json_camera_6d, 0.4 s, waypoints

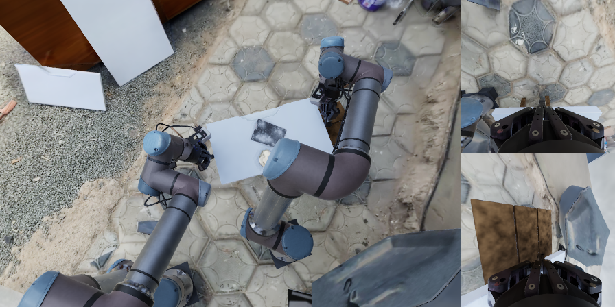R 385 -117 1100, 13 85 52, 19 49 -85, 1. L -78 13 1083, 48 15 87, -22 -93 28, 0. Camera 1343, 0 -32 -95
{"right": {"position": [0.385, -0.117, 1.100], "rotation": [0.975, -0.203, 0.094, 0.185, 0.495, -0.849], "gripper": 0.001}, "left": {"position": [-0.078, 0.013, 1.083], "rotation": [-0.850, 0.324, 0.415, -0.221, -0.935, 0.278], "gripper": 0.000}}

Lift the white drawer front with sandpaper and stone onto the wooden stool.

{"right": {"position": [0.416, -0.115, 1.105], "rotation": [0.980, -0.176, 0.094, 0.171, 0.496, -0.851], "gripper": 0.000}, "left": {"position": [-0.044, 0.002, 1.088], "rotation": [-0.834, 0.304, 0.461, -0.194, -0.943, 0.271], "gripper": 0.000}}
